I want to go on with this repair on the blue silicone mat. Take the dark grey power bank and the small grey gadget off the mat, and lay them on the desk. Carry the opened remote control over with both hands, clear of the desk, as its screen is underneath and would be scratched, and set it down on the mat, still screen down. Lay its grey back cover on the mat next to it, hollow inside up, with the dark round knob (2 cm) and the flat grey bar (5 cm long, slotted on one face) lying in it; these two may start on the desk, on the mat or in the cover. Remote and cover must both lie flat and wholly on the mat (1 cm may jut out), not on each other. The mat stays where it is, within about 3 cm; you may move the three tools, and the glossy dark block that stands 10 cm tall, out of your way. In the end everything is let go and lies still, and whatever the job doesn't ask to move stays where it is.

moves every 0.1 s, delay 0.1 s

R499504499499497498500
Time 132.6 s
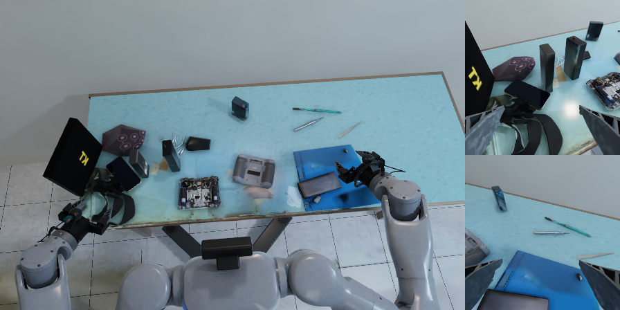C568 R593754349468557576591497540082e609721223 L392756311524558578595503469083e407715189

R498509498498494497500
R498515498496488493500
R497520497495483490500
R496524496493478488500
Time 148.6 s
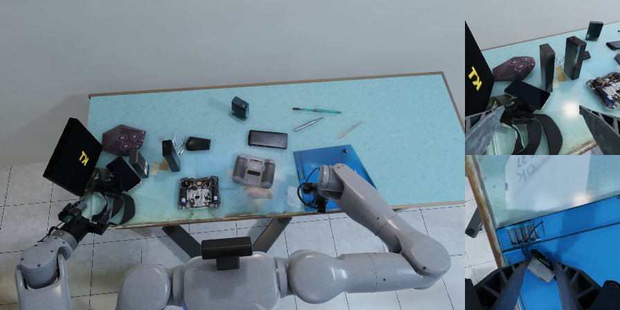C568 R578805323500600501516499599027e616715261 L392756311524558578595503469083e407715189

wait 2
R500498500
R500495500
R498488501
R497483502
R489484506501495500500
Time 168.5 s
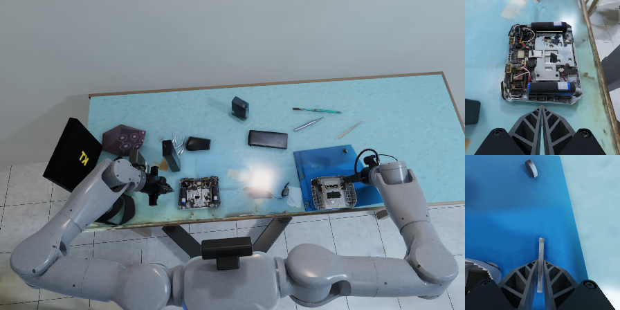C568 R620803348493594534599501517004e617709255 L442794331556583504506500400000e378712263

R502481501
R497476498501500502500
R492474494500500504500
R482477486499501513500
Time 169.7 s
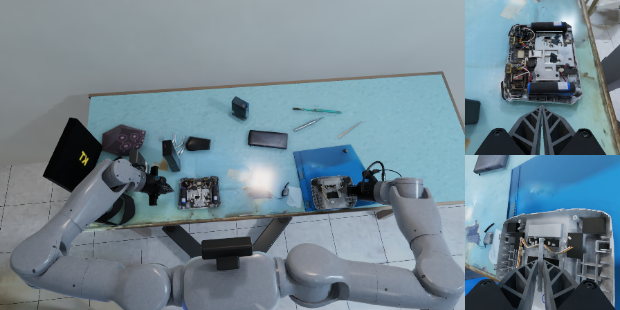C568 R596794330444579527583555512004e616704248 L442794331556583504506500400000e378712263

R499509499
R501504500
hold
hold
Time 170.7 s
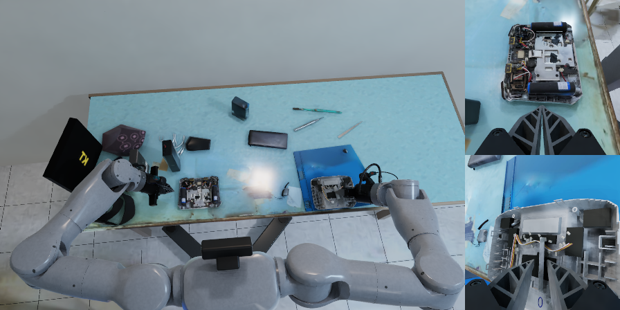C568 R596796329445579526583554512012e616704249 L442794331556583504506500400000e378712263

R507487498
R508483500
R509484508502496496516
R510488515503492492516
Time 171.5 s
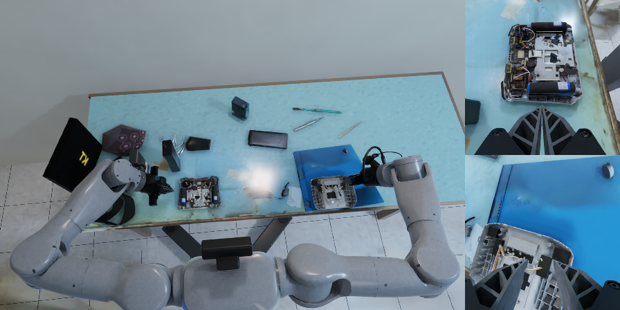C568 R607791345461591517587530539027e615712262 L442794331556583504506500400000e378712263

R509502564506477483500
R509502568506479485500
R505502557505482486500
R501503543504483488500
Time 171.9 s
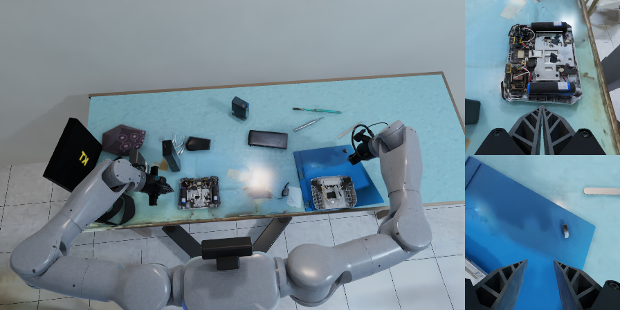C568 R612794368481597514575505565027e610722281 L442794331556583504506500400000e378712263

R500507525502490494500
R499511514
R501508506
R500503502
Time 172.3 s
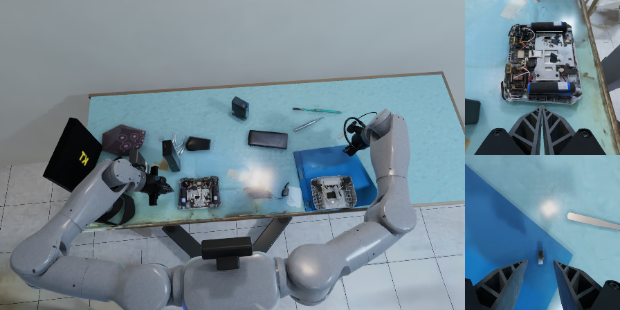C568 R612797374484598514570500572027e606724290 L442794331556583504506500400000e378712263

hold
hold
hold
R499505500
R499509500
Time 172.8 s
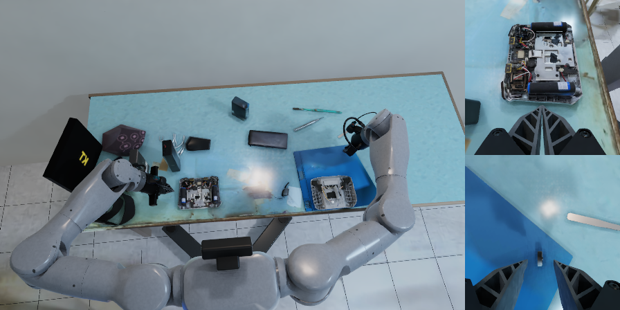C568 R612797375485598515570500572027e605725291 L442794331556583504506500400000e378712263

R499512499
R500513499
R499510499
R499507499
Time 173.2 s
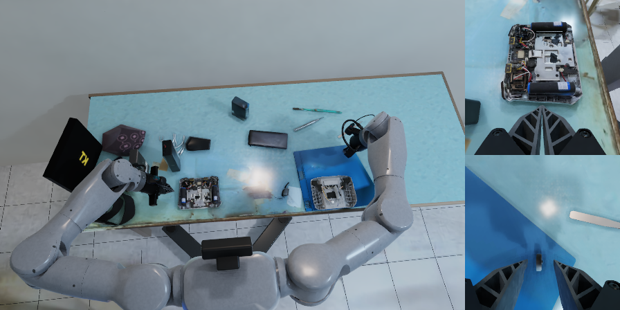C568 R612802374485598515570500572027e605726291 L442794331556583504506500400000e378712263

R500503500500499500494
R500501500500499500494
R500500500500500500488
R500500500500500500488
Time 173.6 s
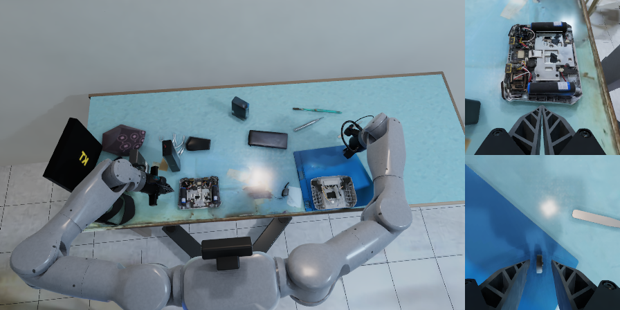C568 R612803374485598515569500572019e605726291 L442794331556583504506500400000e378712263

R500500500500500500489
R500500500500500500492
R500500500500500500494
R500500500500500500495
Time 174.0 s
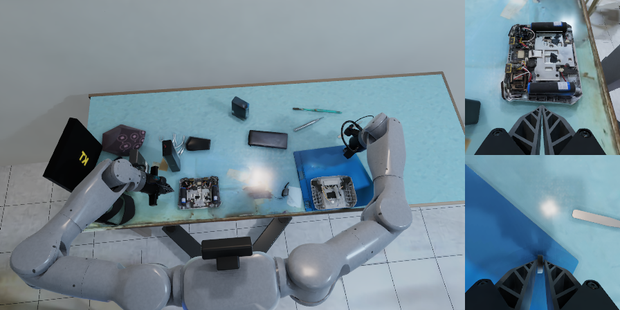C568 R612803374485598515569500572006e605726291 L442794331556583504506500400000e378712263

R500500500500500500495
R500500500500500500495
R500500500500500500504
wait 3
R500497500
R500494500
R498488496
R497484492
R490482478496503505500
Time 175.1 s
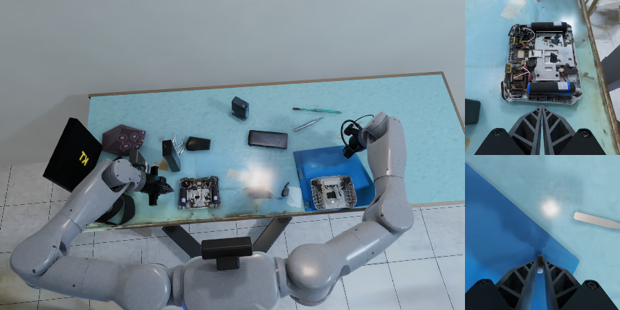C568 R611799373485598514569500573006e607725289 L442794331556583504506500400000e378712263

R484482466492506512500
R478485452488508516500
R474489442485509518500
R473492436484509519500
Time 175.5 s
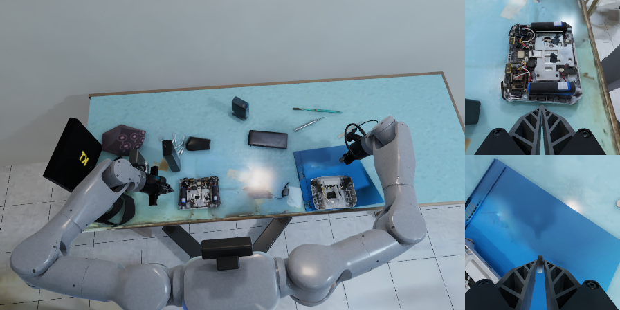C568 R600793355464593500572528563006e611721280 L442794331556583504506500400000e378712263

R473493435484509519500
R478498443486508516500
R483503453488507513500
R491510469493504507500
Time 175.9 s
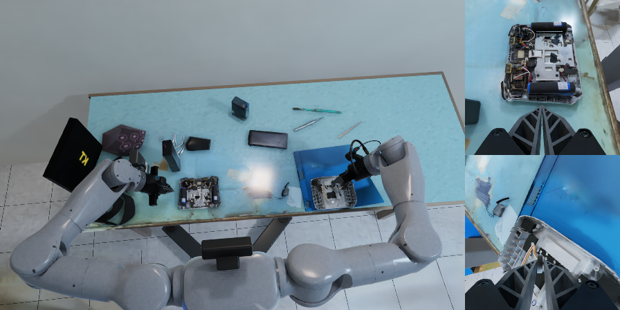C568 R590791333441580488568557547006e615717269 L442794331556583504506500400000e378712263

R497516482497502501500
R498513492
R499509496
R500504499
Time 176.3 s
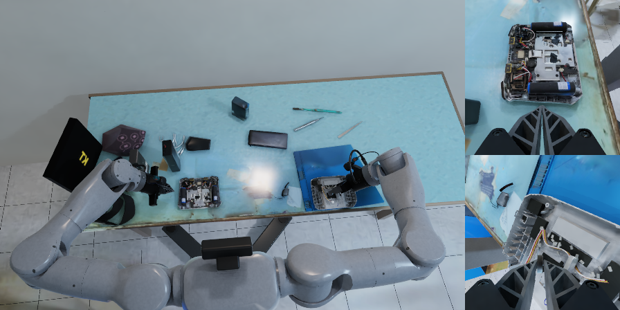C568 R590796328441579487568558544006e616716266 L442794331556583504506500400000e378712263

hold
hold
hold
R499499499500500500514
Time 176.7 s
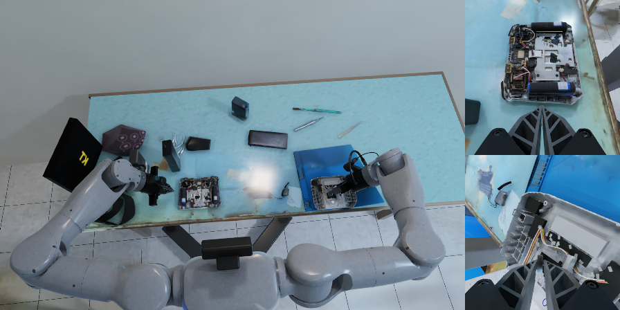C568 R590796328441579487568558544006e616716266 L442794331556583504506500400000e378712263

R499499499500500500509
R503495500500500500505
R508491501
R508486503
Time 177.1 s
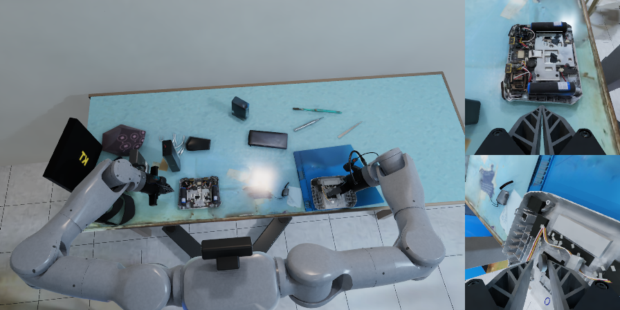C568 R590795328440579486568559544015e616716266 L442794331556583504506500400000e378712263

R506483503
R493481503501499499500
R481482504502497499500
R462488505506489497500
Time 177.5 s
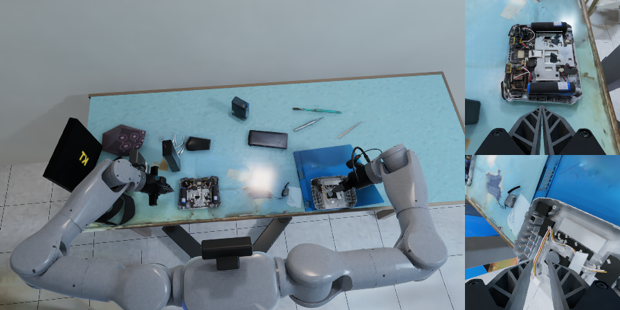C568 R588788329441580486567558546015e616715266 L442794331556583504506500400000e378712263

R449495505509483494500
R437497504510478493540
R434498505511477493540
R431498506512476494538
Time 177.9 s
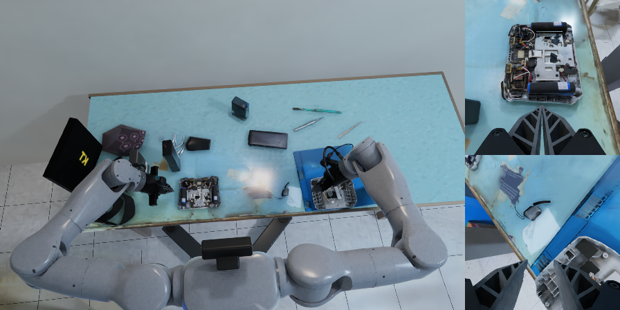C568 R565788330454587483557544570047e615716269 L442794331556583504506500400000e378712263

R431498506512475493519
R430498506512475493507
R428498506512475494500
R428499505511476494500e476473559
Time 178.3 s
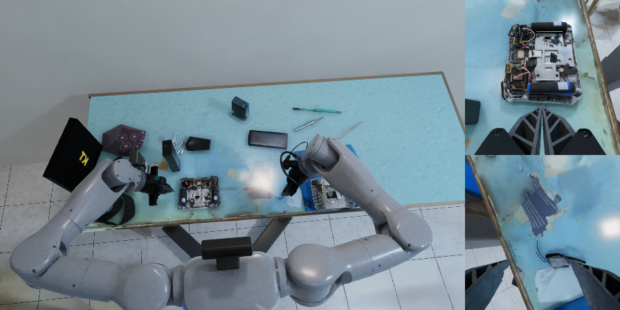C568 R539789331467593484533527590065e609718284 L442794331556583504506500400000e378712263

R431496508513475491500e466461566
R431493511515473490500e453460568
R431494508514473491500
R436498506511477492500
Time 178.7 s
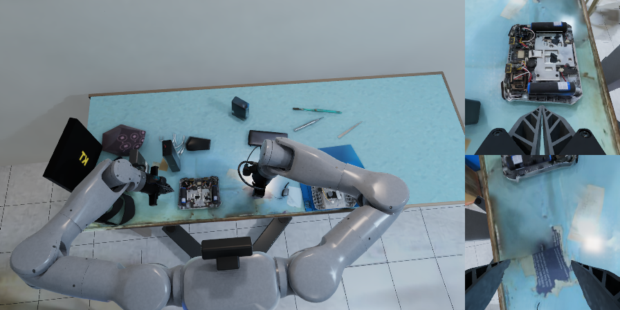C568 R512789333481598493503508600065e593708305 L442794331556583504506500400000e378712263

R440500504509480493500e439478543
R453504504506488501500
R463507502501496509500
R482514500498500508500e495505503
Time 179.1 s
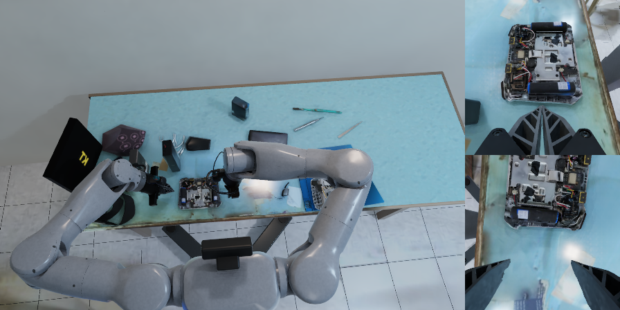C568 R492790334480598498486499599065e577704317 L442794331556583504506500400000e378712263

R493517500499500505500e497499501
R500510502
R501502500
R500500500
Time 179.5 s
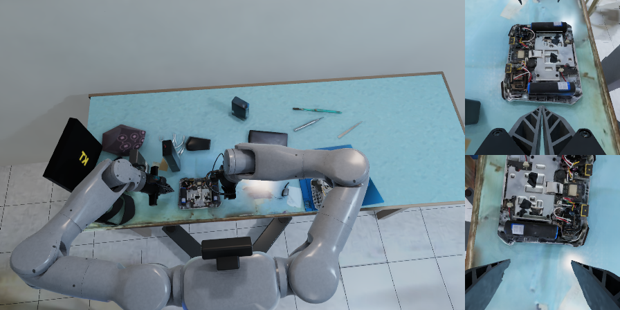C568 R490794334476597497486500599065e576705318 L442794331556583504506500400000e378712263

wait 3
R499505499 L502504501
R499510498500501500500 L503509502
R499515497 L503515500
R499518498e492498504 L502518499
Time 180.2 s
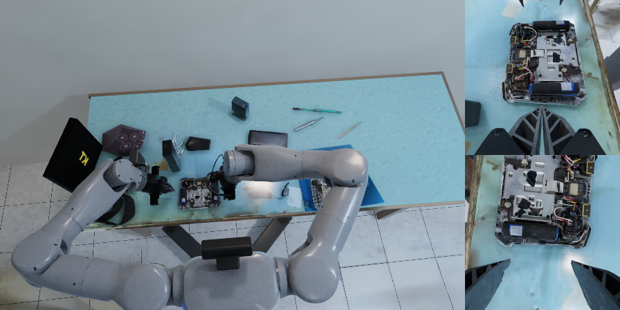C568 R490798333476597497487499599065e575706319 L443797332556583504506501400000e378713264

R498517499e490495505 L502518498
R499514501 L502516498
R497510501 L502512498
R497509499 L503509499
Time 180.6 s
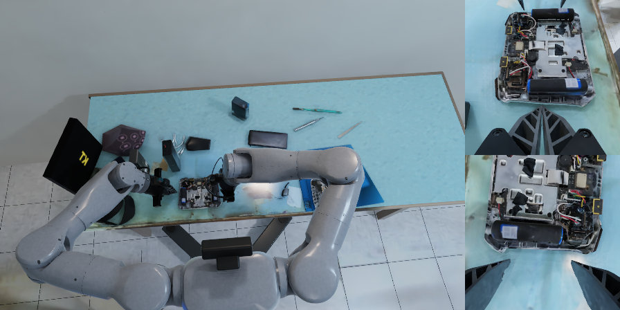C568 R489804333476597497487500599065e572706320 L444803332556583504506501400000e379714267

R495505499e491493503 L505506499
R494502499e489489504 L506503499
R494499502 L506500499
R492499502 L507498499
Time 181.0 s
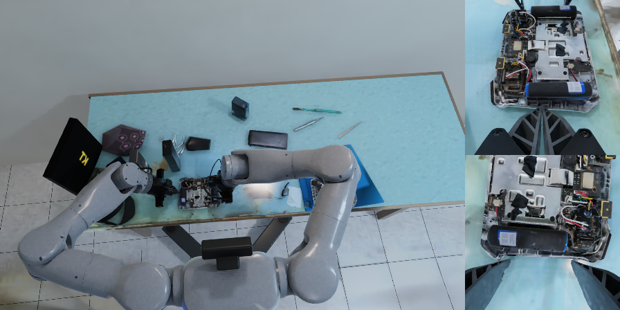C568 R487805333477597497487500599065e569705321 L446804332555583504506501400000e379714268

R489498501 L510497498
R486498500 L513495498
R487495500e489489502 L513492497
R488493499501499503500e491485501 L513490496500503498500
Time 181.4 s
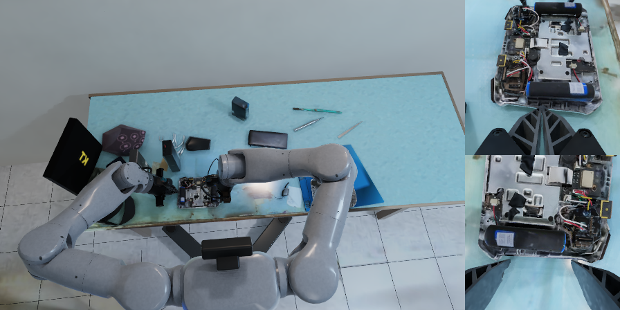C568 R486805333479598497489501599065e567704322 L445805333553585505509501400000e379714268

R489486499501498503500 L514483495499504497500
R489480499501498504500 L514478495500503496500
R488469501501499504500 L513468497501502496500
R488460500500499504500e500472493 L513461497500502497500
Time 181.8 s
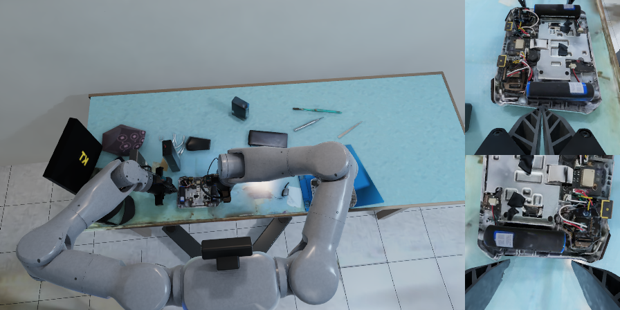C568 R487801332480598496489501599065e566698321 L445799332553585504508500400000e379713267

R487463502501498504500e498471493 L513465499501503497500
R488471503502498504500 L513472498501503497500
R487482500501498504500 L513483495500503497500
R488489499501498504500 L513490495500503496500
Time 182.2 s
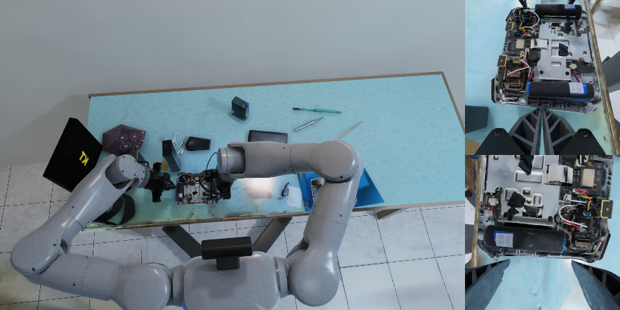C568 R487792333480598497489501599065e566692319 L445790333553585505508500400000e378711265

R487492499501498504500 L513493495500503496500
R487492499501498504500 L512494495500503497500
R487492499501498504500 L512494495500502497500
R487492499501498504500 L513494495500502497500
R487492499501498504500 L513494495500503497500
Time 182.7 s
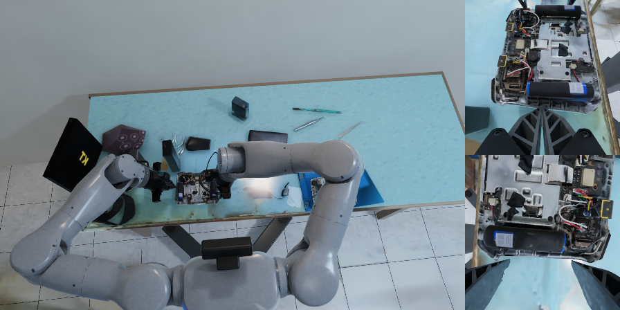C568 R487792333480598497489501599065e567691319 L445790333553585505508501400000e378711264

R487492499501498504500 L512494495500503497500
R487492499501498504500 L512494495500503497500
R494492500501498504500 L519494496500503497500
R502492501501498504500 L526494497500503497500
R517493504500498504500 L542494499500503497500
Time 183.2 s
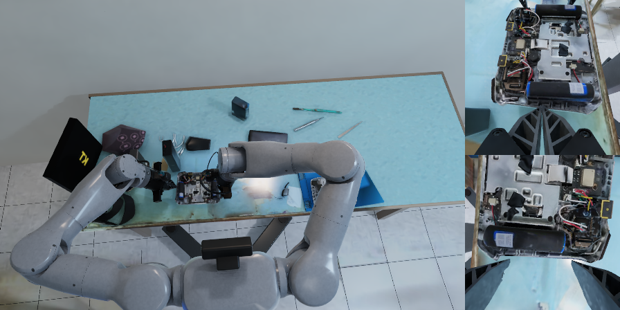C568 R489791334480598497489500599065e569690317 L448790334553585505508501400000e379711267

R528493505500498504500 L553494501499502497500
R536493506500498504500e529488480 L560494501500503497500
R538493506500497505500e530490478 L562494501500503497500
R539492506500498504500 L563494501500503497500
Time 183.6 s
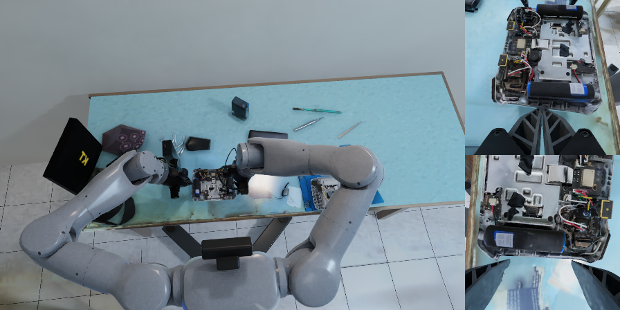C568 R507791338479598497487500599065e579688311 L465790337553585506511500401000e384711278

R539493506500498504500 L564494501500504497500
R538493506500498504500 L563493502500504497500
R538493506500499504500 L563493503501503497500
R538493507500498504500 L563492503501503496500
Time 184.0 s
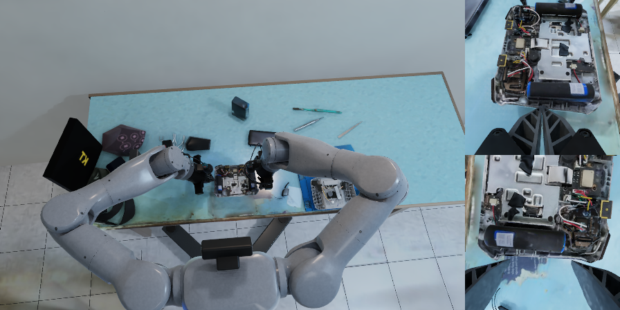C568 R527791342480598497486500599065e590687303 L486790341552585506511500401000e393713292

R539494507500498504500 L563492502500503496500
R539494507500499504500 L563492503501502497500
R539494507500499504500 L564492504501502497500
R539494508500498504500 L564492504501503496500
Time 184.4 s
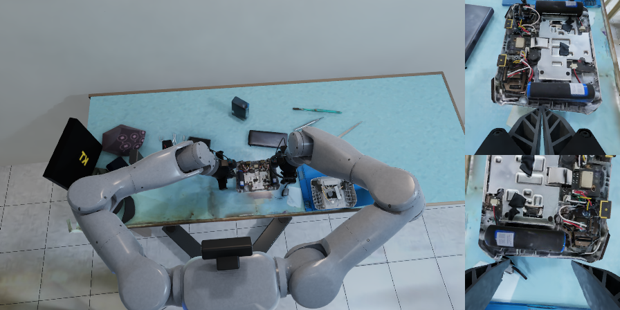C568 R547791347479598496485501599065e598688295 L506791345552585506512500401000e406716305

R539495509500498503500e515511483 L563491504501502496500
R539496509500498503500e513512486 L563491505500502496500
R538497509500499504500 L563491505500502496500e550499518
R539497509500499504500 L563491505501501496500e551497515
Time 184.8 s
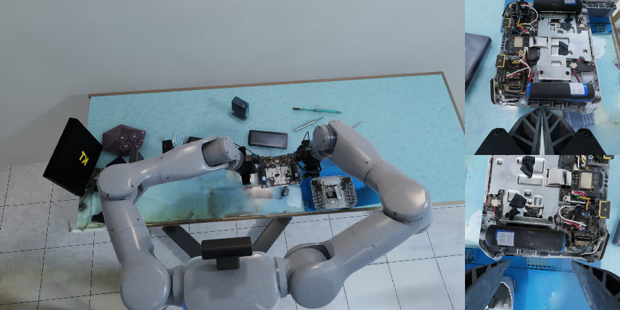C568 R568790352479598496483500599065e603692290 L526791349553585506512499401000e424718314

R538497510500498503500 L562491506502501497500
R538498511500498503500 L562491507501501497500
R538498512500497503500 L562491508500500497500
R536501516500497503500 L561492512500500496500
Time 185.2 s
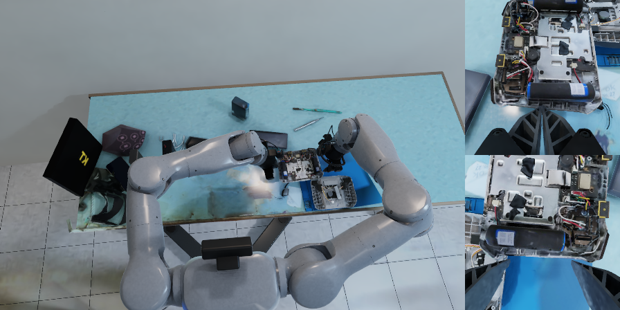C568 R588790358479598496481500598065e603695292 L546791354552585507514500401000e444719318

R533503521499497503500 L557495516501500496500
R522514518499498502500 L547507514501500496500
R512525513 L536518510501501497500
R498526506499498503500 L523519503
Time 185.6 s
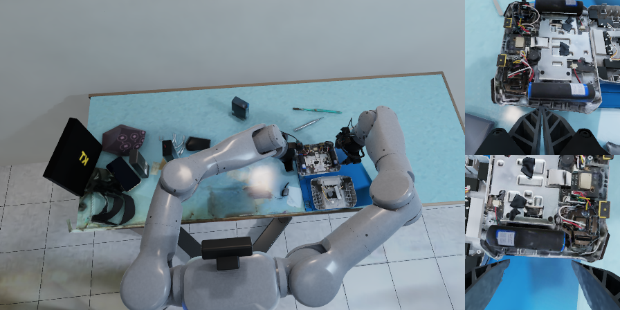C568 R603794365479598496481500598066e600700299 L561795362553584508515500401000e462721317

R490522503499498503500 L515514498
R485512501500497503500 L510505496
R485504501500497503500 L510497496500501497500
R485500501500498504500 L511493496500501497500
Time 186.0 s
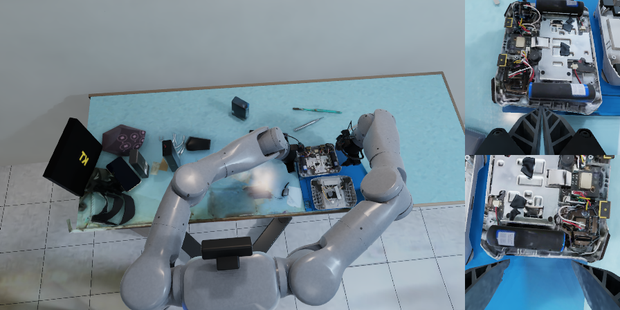C568 R604800366480598496481500598066e598704302 L562800363553585508515500401000e467724315

R486499501500498504500 L511493496501501497500
R486499501500497504500 L511493496500501497500
R485499501500497504500 L510493495500502497500
R485500501500498503500 L510493496500502497500
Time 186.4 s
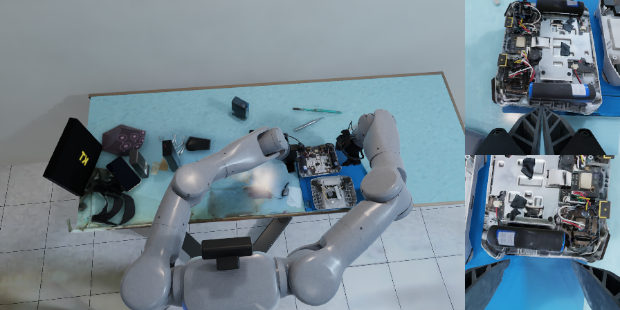C568 R604800366479598496481500598066e598704302 L562800363552585508515500401000e467724315

R485500501500498503500 L510493496500501497500
R486499501500498503500 L511493496501501497500
R486499500500498503500 L511493495501502497500
R486500500500498504500 L511493495500502496500
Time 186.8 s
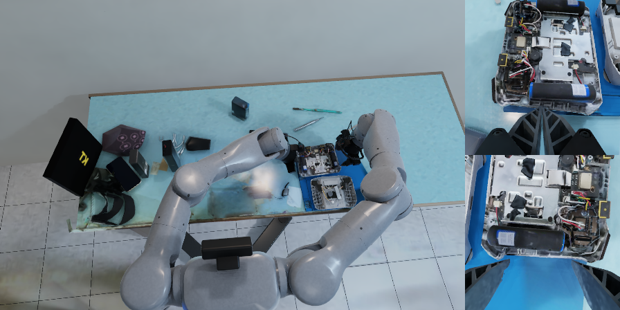C568 R604800366480598496481500598066e598704302 L562801363552585509515501401000e467724315

R486500501500498504500 L511492496500502496500
R485500501500498504500 L510492496500501497500
R485503500500497503500 L510496494500501497500
R484508498500496503500 L509499491500500497500
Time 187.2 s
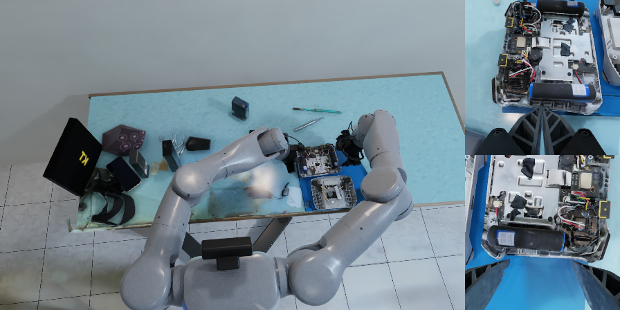C568 R604800366479598496481500598066e598704302 L562801363552585509515501401000e467725315

R484510497499496504500 L509501491500500497500
R485509497499497504500 L510500491499501496500
R486504500500498503500 L511497494500501496500
R485501501500498503500 L511495495500502497500
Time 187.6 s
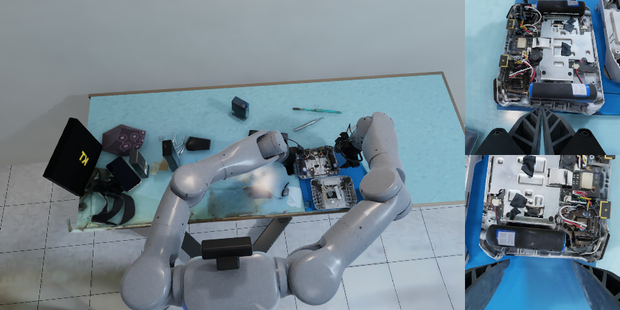C568 R603803365479598496480500598066e598705302 L562803362552585510517501401000e466726315

R485500500500497503500 L511494494500502497500
R485500500500497504500 L511494494500502497500
R485500500500498504500 L511494494500502497500
R485500500499498504500 L511494494500502497500
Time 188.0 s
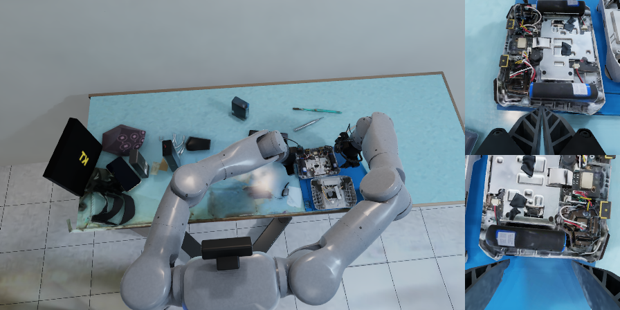C568 R603803365479598496480500598066e598705302 L562803362552585509516501401000e466726315

R485500500499498504500 L511494494500501497500
R485500501500497503500 L511494494500501497500
R485500501500497503500 L510494494500502497500
R485500501500498503500 L510494494500502497500
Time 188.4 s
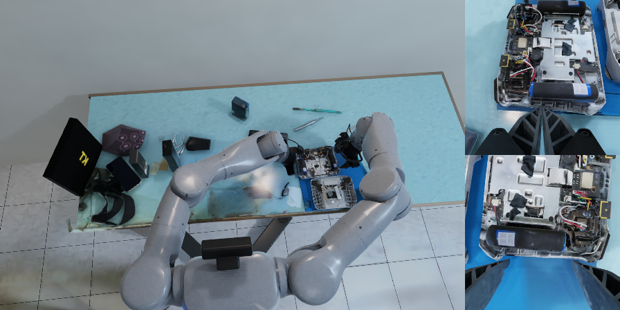C568 R603803365479598495480500598066e598705302 L562803362552585510517501401000e466726315

R489500500500498504500 L508495496500502497500
R492500500500498504500 L505497497500502497500
R499499500500498503500 L499498498500501497500
R506498501 L493499500
